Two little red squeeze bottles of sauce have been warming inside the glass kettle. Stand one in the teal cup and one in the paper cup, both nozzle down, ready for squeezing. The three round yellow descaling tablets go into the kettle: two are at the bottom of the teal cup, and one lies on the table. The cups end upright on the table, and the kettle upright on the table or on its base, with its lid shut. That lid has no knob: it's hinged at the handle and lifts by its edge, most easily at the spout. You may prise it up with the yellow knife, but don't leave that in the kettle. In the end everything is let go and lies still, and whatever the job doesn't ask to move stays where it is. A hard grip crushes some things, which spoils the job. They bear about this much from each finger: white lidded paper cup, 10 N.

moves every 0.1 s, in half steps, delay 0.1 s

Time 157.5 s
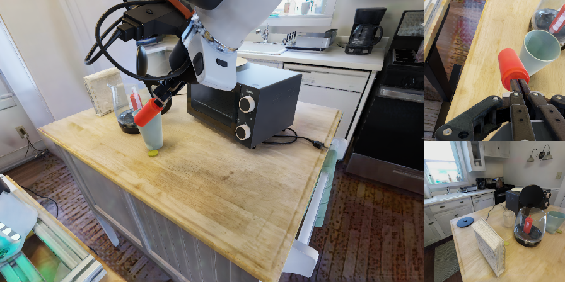C534 R466546362438568538541486590005e405442325

R567556447503510522495
R557548456502508520495
R559552452502508520495
R561554451503508522495
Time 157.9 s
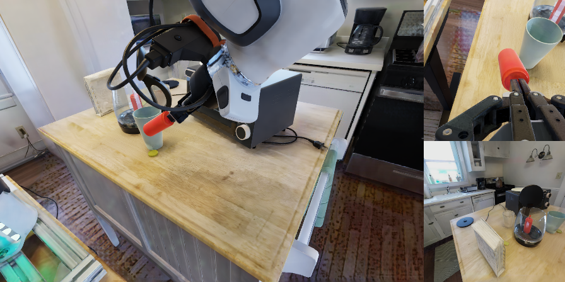C534 R474553356433561543545488588005e418449328

R567558447503510522495
R558550454502508518495
R559554450502508520495
R562554449503508522495
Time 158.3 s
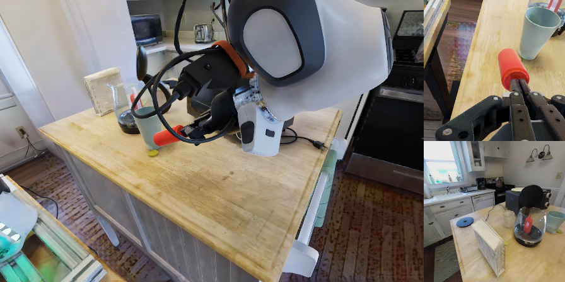C534 R481559349430554547550490586005e431459328

R567558445502510524495
R559552452502508520495
R559556450502508520495
R561556451503508522495
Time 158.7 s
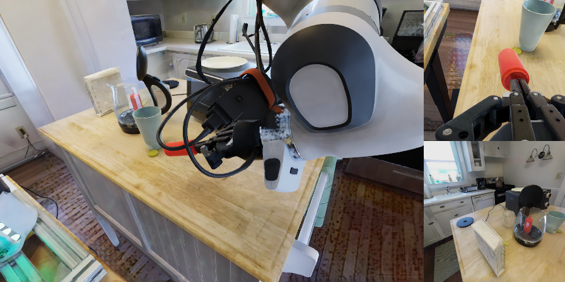C534 R488565343427545552554492584005e442472325

R569560447504510525495
R560552455502508520495
R558560454502508520495
R555562457500508519495
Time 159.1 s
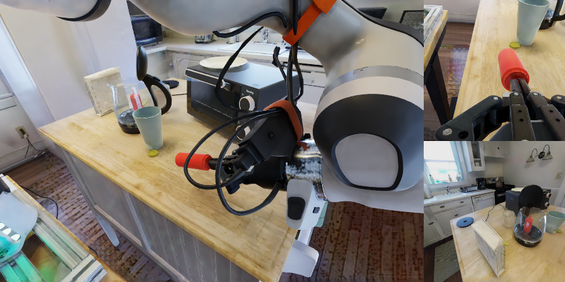C534 R496572336425537556558493581005e450487319

R554560459498508518495
R548556464498508518495
R535554472495506513495
R526552479495504509495
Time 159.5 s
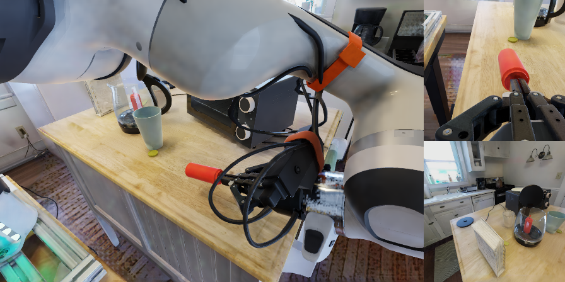C534 R501579332425530558560496580005e455504312

R518546485494504504495
R515538493494504504495
R513530494494504504495
R511526491494506504495
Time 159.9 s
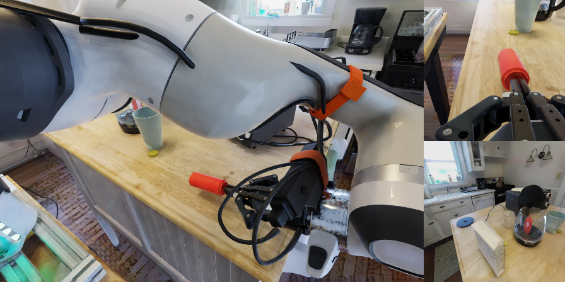C534 R503585331424529558560497580005e456515308

R510526491494506504495
R508526488496506505495
R508524490496506505495
R508520490496508505495
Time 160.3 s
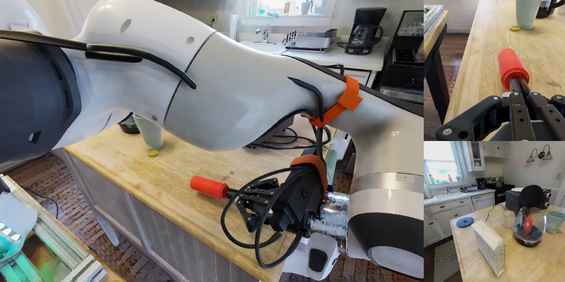C534 R503587331423529557559497581005e455519308

R507514492494508504495
R507510492494508504495
R507506492494508504495
R506506494494508504495
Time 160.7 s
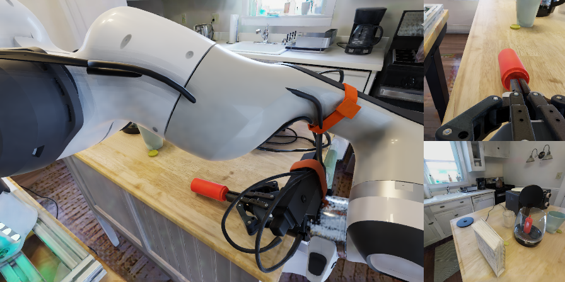C534 R503589330423528557559497580005e455522307

R506506494497506503495
R504508495
R503506499
R502504501
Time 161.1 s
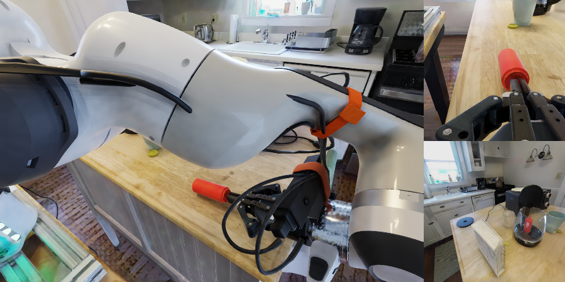C534 R504589329425528559562499579005e455523305

hold
hold
hold
hold
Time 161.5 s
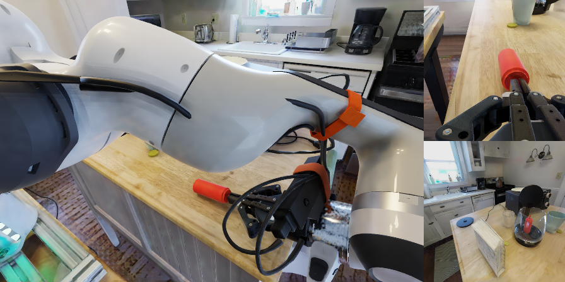C534 R504589330425528559562500579005e455524305

hold
hold
R498502499500500500526
R498502499500500500526
R498502499500500500525
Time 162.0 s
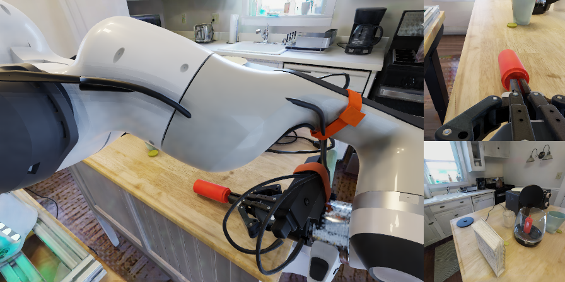C534 R505589330425528559562500579010e455524305

R498502499500500500515
R498500499500500500506
hold
hold
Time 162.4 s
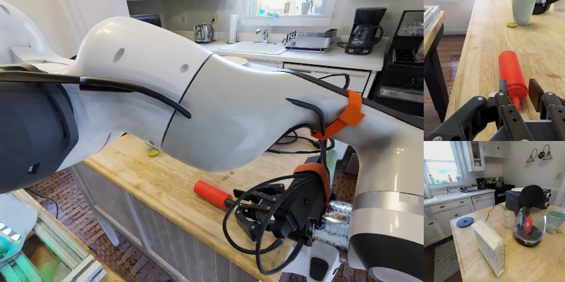C534 R504589330425528559562500579031e455524305

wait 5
R506472496499500497500
R511446491498500495500
R511440491487500483500
R506442494478498471500
